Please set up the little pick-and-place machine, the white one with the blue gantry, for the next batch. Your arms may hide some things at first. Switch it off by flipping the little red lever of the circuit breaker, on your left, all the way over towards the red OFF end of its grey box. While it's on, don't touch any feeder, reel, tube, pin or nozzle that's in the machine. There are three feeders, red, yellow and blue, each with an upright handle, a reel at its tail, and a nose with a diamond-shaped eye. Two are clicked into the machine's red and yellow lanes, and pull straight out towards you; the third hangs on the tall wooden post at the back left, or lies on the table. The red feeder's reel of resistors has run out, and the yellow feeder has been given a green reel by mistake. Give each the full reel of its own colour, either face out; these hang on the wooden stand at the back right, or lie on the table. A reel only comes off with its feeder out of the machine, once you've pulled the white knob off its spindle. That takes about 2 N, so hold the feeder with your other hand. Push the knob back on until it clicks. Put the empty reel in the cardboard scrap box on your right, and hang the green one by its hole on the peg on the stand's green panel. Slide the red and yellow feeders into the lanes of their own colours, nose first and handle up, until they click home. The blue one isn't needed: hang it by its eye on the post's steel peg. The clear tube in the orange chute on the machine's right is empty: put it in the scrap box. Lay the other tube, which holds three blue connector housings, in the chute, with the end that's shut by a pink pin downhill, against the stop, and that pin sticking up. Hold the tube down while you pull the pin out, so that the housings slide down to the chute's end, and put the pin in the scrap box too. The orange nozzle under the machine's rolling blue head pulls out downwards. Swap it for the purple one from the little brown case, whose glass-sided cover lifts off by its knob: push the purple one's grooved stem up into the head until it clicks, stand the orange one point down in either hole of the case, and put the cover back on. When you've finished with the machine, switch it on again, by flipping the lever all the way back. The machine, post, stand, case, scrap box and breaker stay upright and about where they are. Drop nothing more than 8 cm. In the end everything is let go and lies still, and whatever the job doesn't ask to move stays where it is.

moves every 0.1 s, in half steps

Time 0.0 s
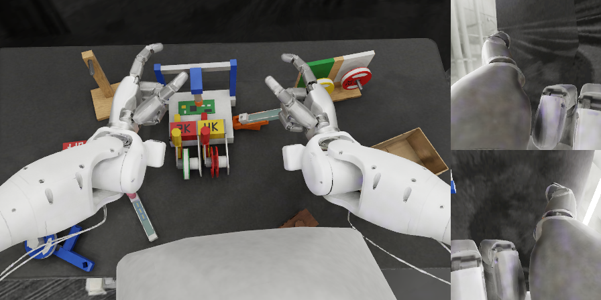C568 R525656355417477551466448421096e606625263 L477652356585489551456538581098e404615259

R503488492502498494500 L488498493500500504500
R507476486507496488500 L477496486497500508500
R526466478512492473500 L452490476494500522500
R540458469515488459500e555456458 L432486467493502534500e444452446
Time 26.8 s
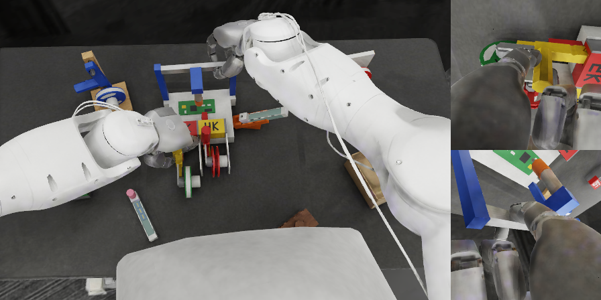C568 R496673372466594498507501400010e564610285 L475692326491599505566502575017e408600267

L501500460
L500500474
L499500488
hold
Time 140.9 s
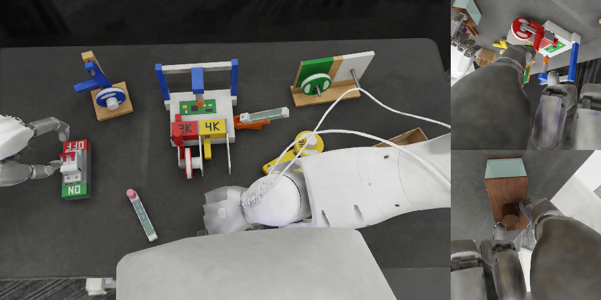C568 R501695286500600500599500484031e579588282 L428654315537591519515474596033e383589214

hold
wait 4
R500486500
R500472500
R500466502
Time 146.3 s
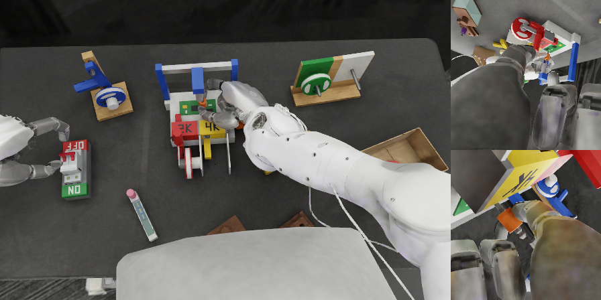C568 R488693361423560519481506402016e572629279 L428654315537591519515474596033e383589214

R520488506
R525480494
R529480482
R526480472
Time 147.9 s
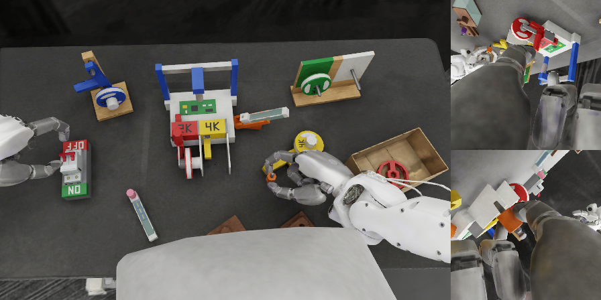C568 R527692311419558497505502400016e617616255 L428654315537591519515474596033e383589214

R571520409498492496490
R564516421498494496490
R551516438
R542514451498498498490
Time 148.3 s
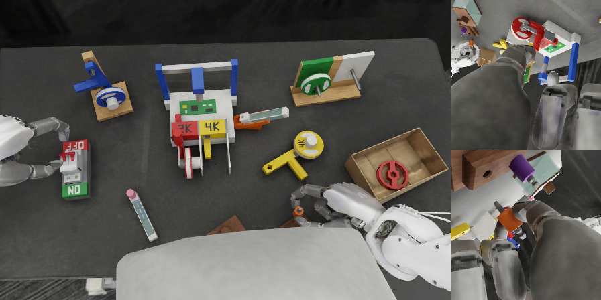C568 R539695295421560493509501400016e624614244 L428654315537591519515474596033e383589214

R527512468
R515514483500498498490
R507508490
hold
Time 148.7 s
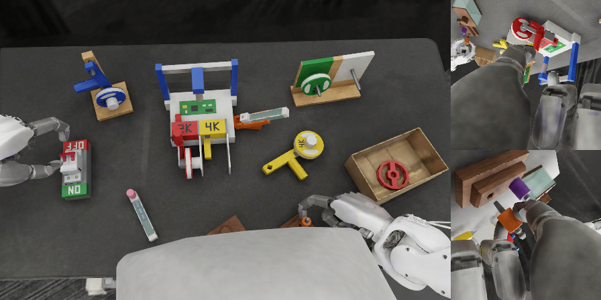C568 R542697292421561492510501401016e625613241 L428654315537591519515474596033e383589214

hold
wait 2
R500504500502500500490
R498506500506500502490
R498508498508500503490
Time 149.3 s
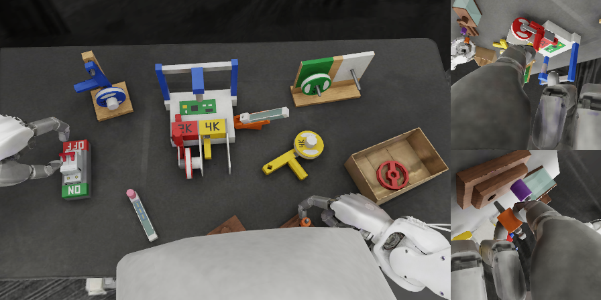C568 R542698292421561494510504401016e625614241 L428654315537591519515474596033e383589214

R498510500
R498512500
R498514500
R500514500
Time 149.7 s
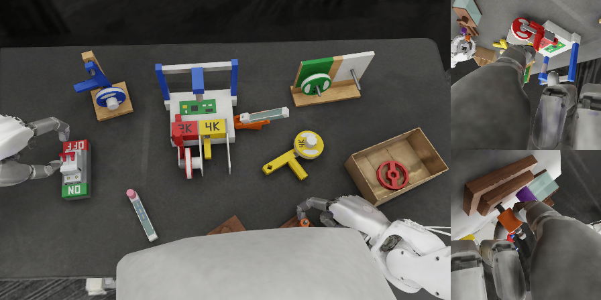C568 R542701292421561495510505401016e624616243 L428654315537591519515474596033e383589214

R500514500
R498508500502500500517
R498502500502500500517
R500500500500500500510
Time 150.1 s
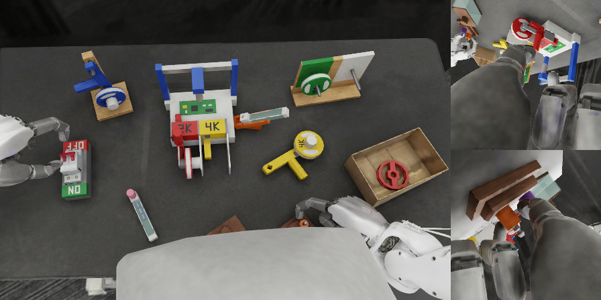C568 R542702292421561496510506401027e623616244 L428654315537591519515474596033e383589214

hold
hold
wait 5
R512492501
R522484502
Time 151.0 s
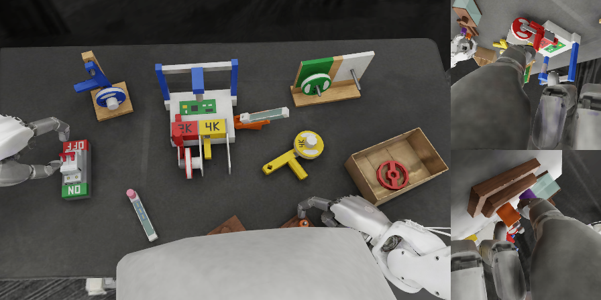C568 R543701292421561496510505401027e624615243 L428654315537591519515474596033e383589214

R526480502
R528480500
R514478499500502496500
R500476496499502492500
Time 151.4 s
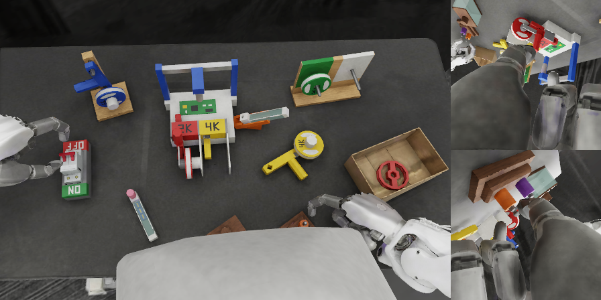C568 R547697292421562496509505401027e627613238 L428654315537591519515474596033e383589214

R485474491497506486500
R471472486498512480500
R467490483498514478500
R467510481496514476500
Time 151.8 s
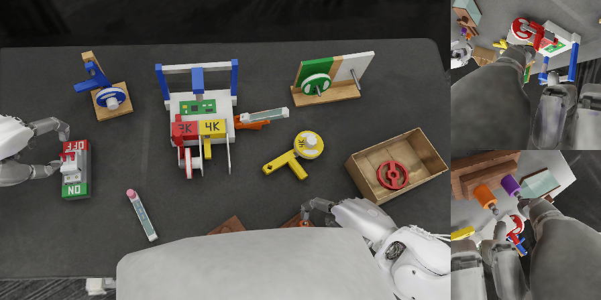C568 R541693289433574501501502400027e629610233 L428654315537591519515474596033e383589214

R475514486497512482500
R485516493497508488500
R490510497498502496500
R496502498
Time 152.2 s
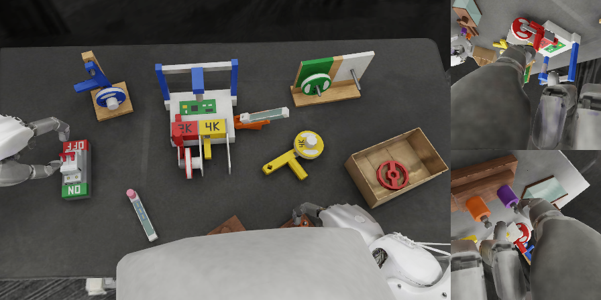C568 R538696287438579502496500400027e627611237 L428654315537591519515474596033e383589214

hold
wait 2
R494510498
R488522497
R486526497
